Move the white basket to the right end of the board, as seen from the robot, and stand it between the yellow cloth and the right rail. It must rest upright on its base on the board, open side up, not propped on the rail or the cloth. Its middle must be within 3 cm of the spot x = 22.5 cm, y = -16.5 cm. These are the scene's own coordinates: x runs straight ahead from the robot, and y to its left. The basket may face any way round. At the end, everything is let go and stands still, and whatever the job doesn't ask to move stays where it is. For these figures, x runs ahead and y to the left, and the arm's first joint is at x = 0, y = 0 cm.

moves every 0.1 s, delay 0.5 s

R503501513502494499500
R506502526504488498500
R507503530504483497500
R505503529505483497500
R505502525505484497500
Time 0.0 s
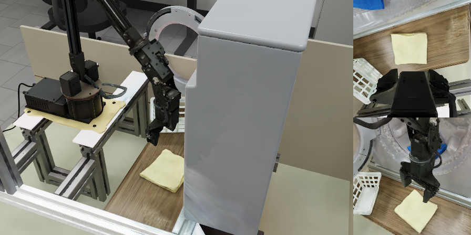C540 R492649411499600504559498581056

R505502524505483497500
R505503524505483497500
R504505524505484497500
R504507525505484497500
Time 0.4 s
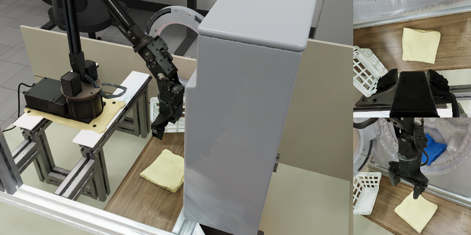C540 R494650419498600508544494590056

R503507523505486498500
R501506516504491499500
R501507512502494499500
R502508511502496499500
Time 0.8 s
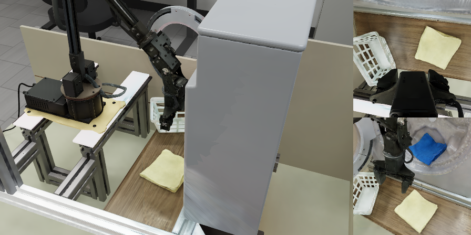C540 R496651428499599514521487597056

R501508512502496499500
R500507510502496499500
R500506509502497499500
R500506508501498499500
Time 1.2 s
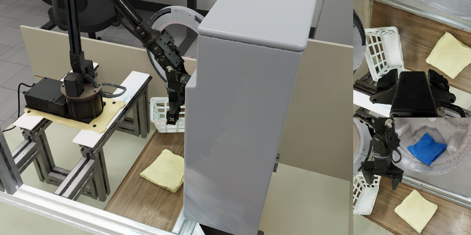C540 R498652435499598518504482598056

R500506508501497500500
R500506508501497500500
R500504506
R500502503
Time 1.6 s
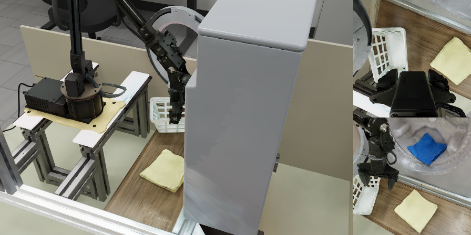C540 R499654439499598520498480598056

hold
R500501502
R500502501
R500501502
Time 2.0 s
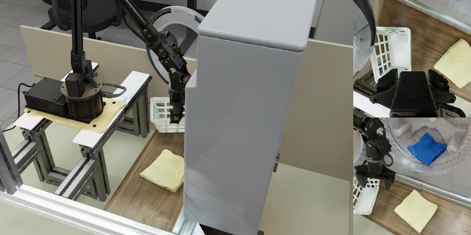C540 R499656442497598521495479598056

hold
hold
hold
hold
hold
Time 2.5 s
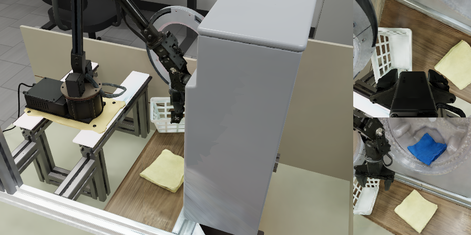C540 R499656442498598521494479598056

R500509502
R500516504
R498518504
R498514503
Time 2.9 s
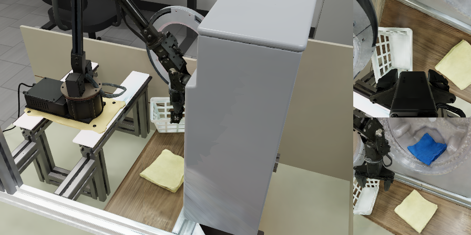C540 R499657442498598521494479598056

R499511502
R499509502
R499508502
R499507502
R499507502
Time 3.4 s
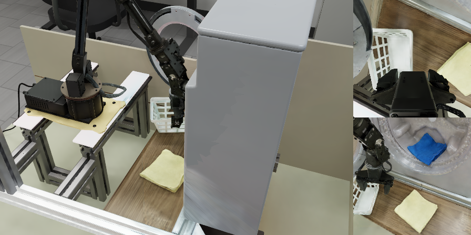C540 R499662443499598521494479598056

R499507502
R500505501
hold
hold
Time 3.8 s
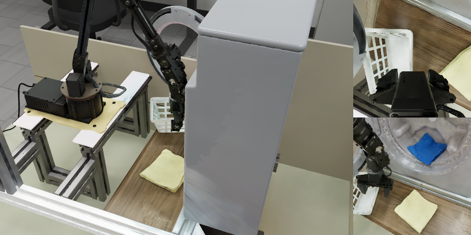C540 R499666444499598522494478597056

hold
hold
R500500500500500500460
R501499500500500499460
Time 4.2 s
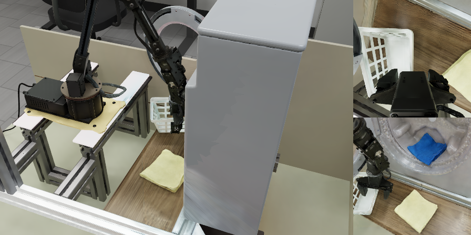C540 R499668445498598522494478597056

R500500500500500500460
R500500500500500500477
R500500500500500500492
R500500500500500500494
R500500500500500500494
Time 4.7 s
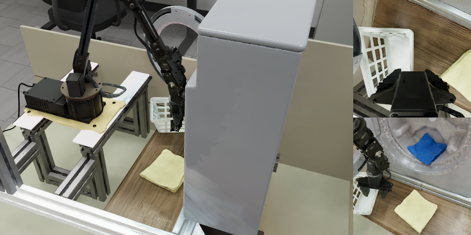C540 R499668445499598522494478597024

R500500500500500500494
R499495498
R499490496
R494491485501503501494
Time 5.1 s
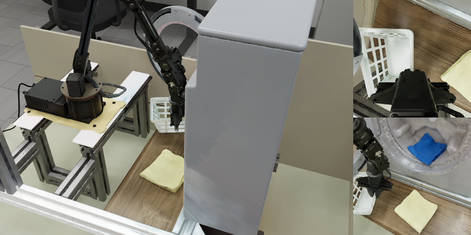C540 R499668445499598522494478597007

R491493474501506501494
R489495468500507501494
R489496472500506501494
R491497480500504501494
R491485480501503501494
R490471478501504501494
R495479483500504499494
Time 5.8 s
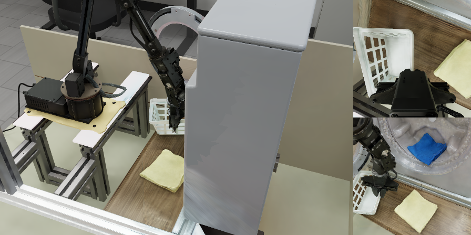C540 R498666439501598522499478598007

R499491492
R499498498
R499499498
R499498498
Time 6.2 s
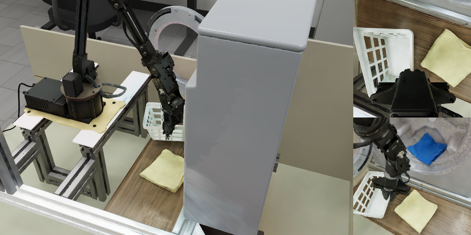C540 R494662431500597523505477597007

R499498499
R499499499
hold
hold
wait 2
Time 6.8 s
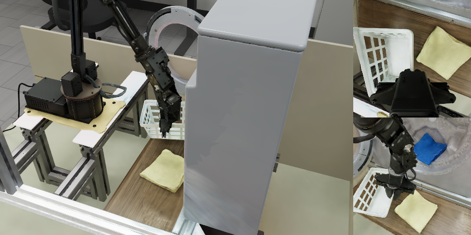C540 R493658428501597523507477597007

R495499485499502500494
R490500472500504500494
R492500475500504500494
R492500475500505500494
R490501470500505500494
R489501468500507500494
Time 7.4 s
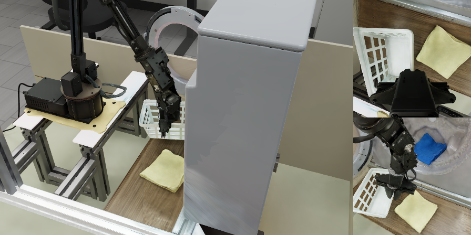C540 R492658426501597522508478597007

R488501468501507500494
R488501466500507500494
R488501467500508500494
R488501468501507500494
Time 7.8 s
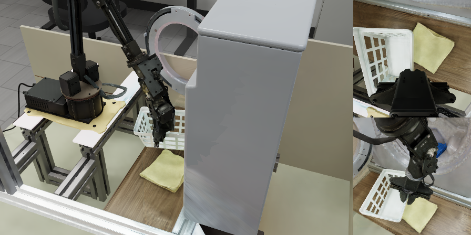C540 R490657416504598521513478597007

R488502466500506500494
R489502468500506500494
R488502469501504500494
R488502467
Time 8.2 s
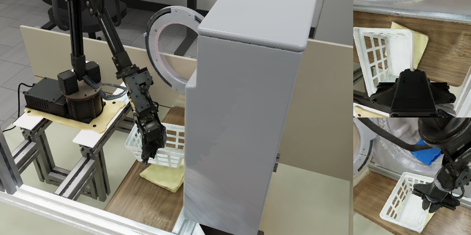C540 R485657401506598521525478594007

R488502468500502500494
R490510475
R493516482
R495517487
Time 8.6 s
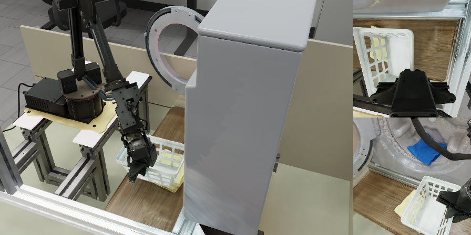C540 R482657388508598521532478592007

R496515490
R497510492
R499510495
R500510497
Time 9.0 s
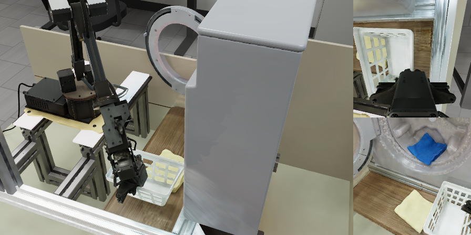C540 R478659378508597521535477591007

R500511498
R500510499
R501510499
R501510499
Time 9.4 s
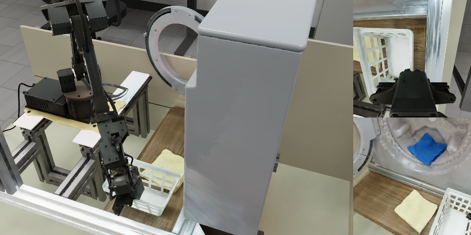C540 R477663376508597523535476591007

R501509499
R501505499
R501503499
R501502498
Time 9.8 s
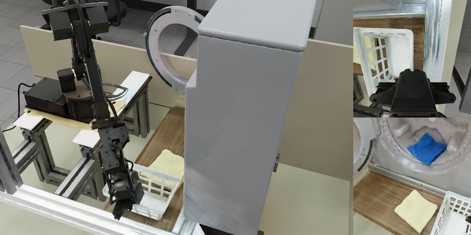C540 R476666375507597522535477591007

R501502498
R502502499
R501502499
hold
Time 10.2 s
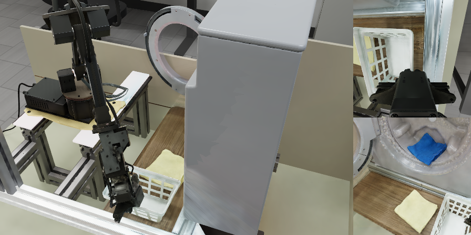C540 R476668375507597523534476591007

hold
R500501500500500500518
R500501500500500500518
R501500500500500500514
hold
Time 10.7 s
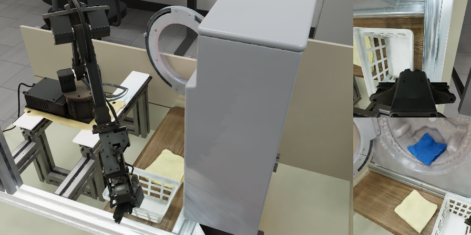C540 R476668375507597522533477591007

hold
hold
hold
R499483497
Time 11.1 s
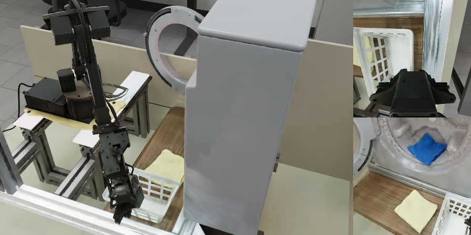C540 R476668375507597522533477591023

R497466493
R496457491
R494455489
R496473494
R497490498
R497499502
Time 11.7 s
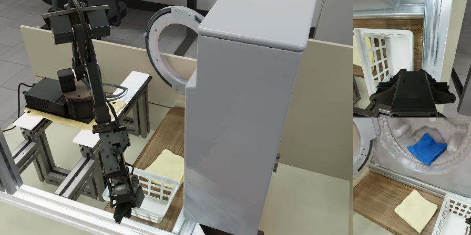C540 R477665374508597522533477592024

R497499502
R497500502
R497500502
R498500502
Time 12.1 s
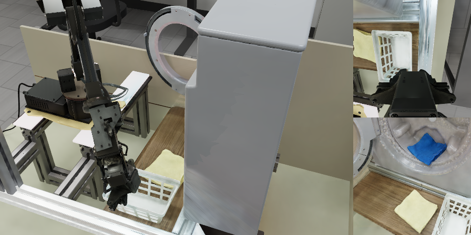C540 R476651370509598519533479592024

hold
hold
hold
hold
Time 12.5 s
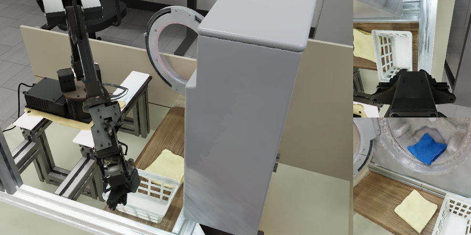C540 R476651371509598520533478592024

hold
hold
hold
hold
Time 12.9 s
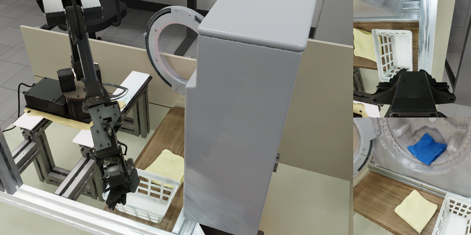C540 R476651371508598520533478592024

hold
hold
hold
hold
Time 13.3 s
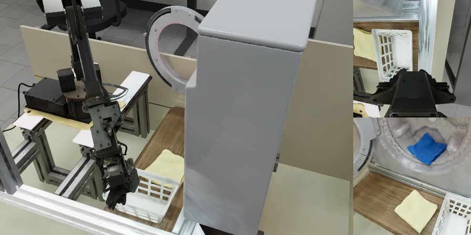C540 R476651371508598520533478592024

hold
hold
hold
hold
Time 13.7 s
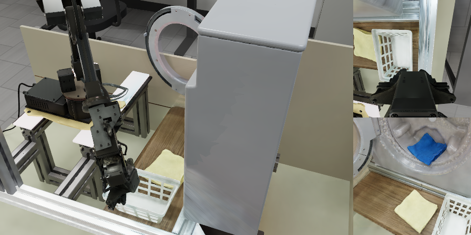C540 R476651371508598520533478592024

done
